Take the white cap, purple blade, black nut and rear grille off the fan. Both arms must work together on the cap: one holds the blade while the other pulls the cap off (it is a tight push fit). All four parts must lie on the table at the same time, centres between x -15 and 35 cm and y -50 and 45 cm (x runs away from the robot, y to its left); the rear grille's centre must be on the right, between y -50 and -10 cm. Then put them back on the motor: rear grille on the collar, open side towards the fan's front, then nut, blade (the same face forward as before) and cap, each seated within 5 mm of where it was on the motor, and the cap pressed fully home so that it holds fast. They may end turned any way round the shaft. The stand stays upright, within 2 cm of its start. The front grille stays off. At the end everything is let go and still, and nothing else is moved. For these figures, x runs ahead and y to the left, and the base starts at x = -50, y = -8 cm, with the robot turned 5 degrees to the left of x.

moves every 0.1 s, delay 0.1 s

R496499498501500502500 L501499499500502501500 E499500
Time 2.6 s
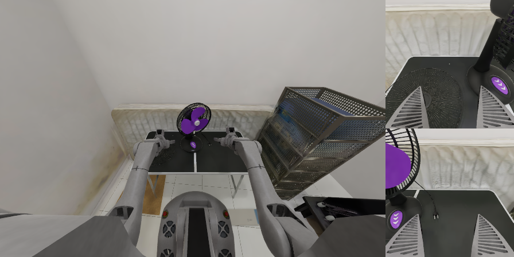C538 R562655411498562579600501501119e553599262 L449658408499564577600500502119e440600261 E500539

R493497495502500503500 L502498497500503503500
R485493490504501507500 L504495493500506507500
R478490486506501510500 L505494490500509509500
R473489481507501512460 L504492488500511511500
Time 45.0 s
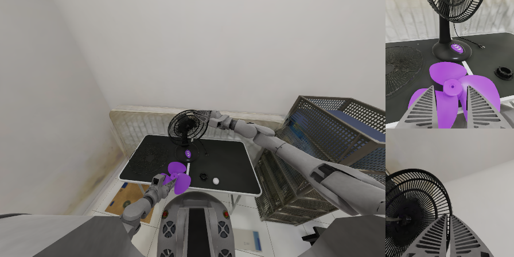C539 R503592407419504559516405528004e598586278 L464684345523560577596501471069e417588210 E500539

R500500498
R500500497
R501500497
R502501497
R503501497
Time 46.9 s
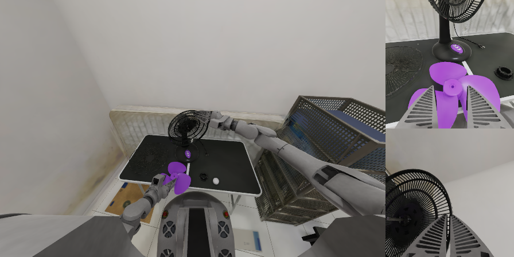C539 R504592405419504558515405528004e599586276 L464684345523560577596501471069e417588210 E500539

R503501492
R505501488
R510503479
R513504472
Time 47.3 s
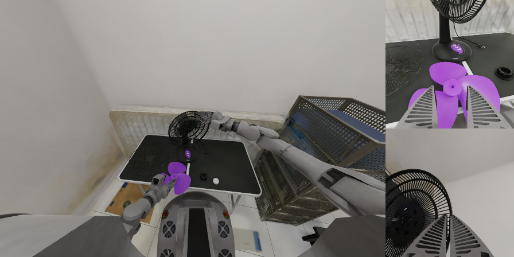C539 R505591402419504558516405528004e602586273 L464684345523560577596501471069e417588210 E500539

R516508468496500500497
R518511467494501500497
R512512477495501500497
R513516480491502501497
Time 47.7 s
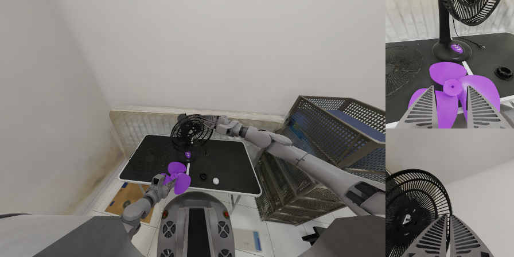C539 R511592391419505559517407531004e610584262 L464684345523560577596501471069e417588210 E500539

R520515481487504503497
R523522480483506502497
R523527482481506502497
R523528484481507503497
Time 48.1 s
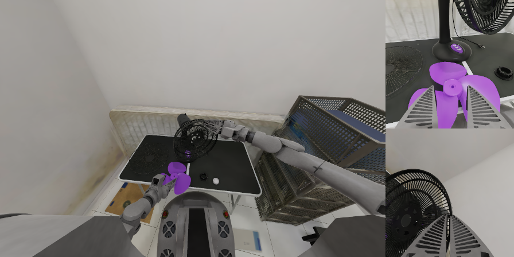C539 R519597385423513563524415547004e617580253 L464684345523560577596501471069e417588210 E500539

R524527486481507504497
R523528487481508504497
R524528488482508503497
R524529489482509504497
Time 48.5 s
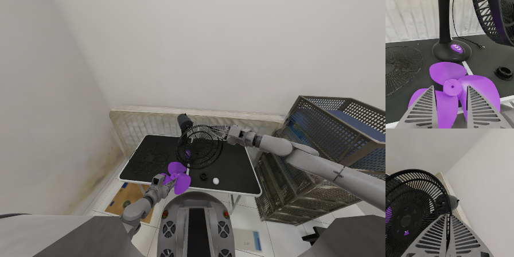C539 R529606381429524566535431563004e622574246 L464684345523560577596501471069e417588210 E500539

R524529490482509504497
R524530490483510504497
R524529491483510504497e498502485
R524529493484511505497e495507486
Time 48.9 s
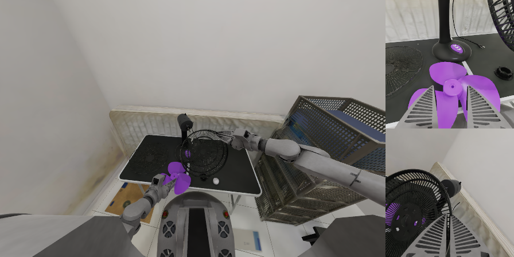C539 R540615378437536568549450572004e625569241 L464684345523560577596501471069e417588210 E500539

R523530493484512506497
R524530494484512506497
R525528497485513505497
R526528498486514505497
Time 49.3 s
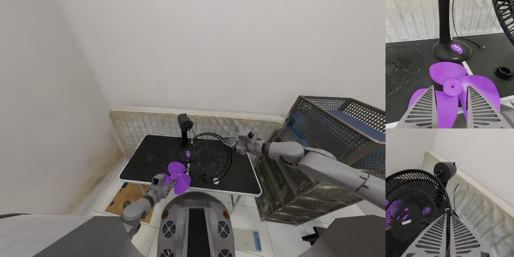C539 R550626376445547569564471571004e624571237 L464684345523560577596501471069e417588210 E500539

R525527498486514505497e492512497
R525527499486514506497e490514498
R525526501487514506497
R527525504488515505497
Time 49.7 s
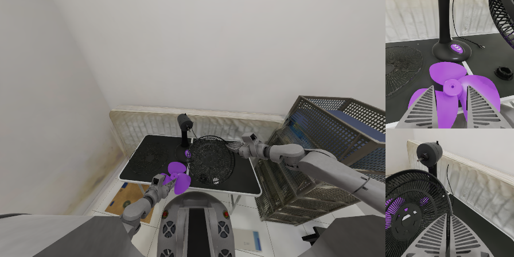C539 R560638375455557568579490561004e621575236 L464684345523560577596501471069e417588210 E500539

R528525504489516505497
R527525504489516505497
R527525504490517506497
R516514504494510504497
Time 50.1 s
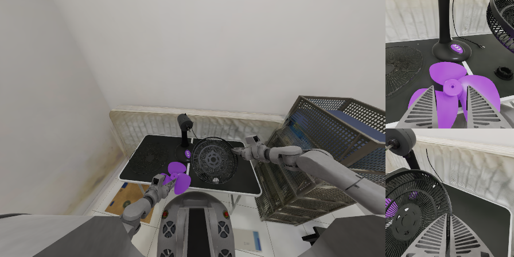C539 R571649375465566567591505542004e617580238 L464684345523560577596501471069e417588210 E500539

R515514503494510503497
R521520504493514504497
R515515503495510503497
R515515504495511504497
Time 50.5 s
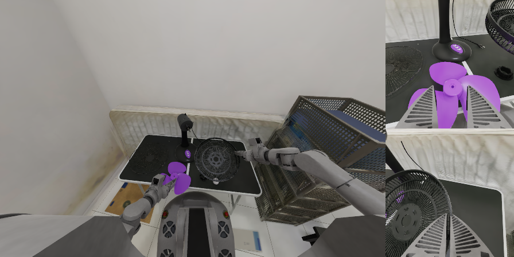C539 R578656375473571565596512526004e613585240 L464684345523560577596501471069e417588210 E500539

R521520504493515504497
R515515503495511503497
R513514504496511503497
R521520504494515504497
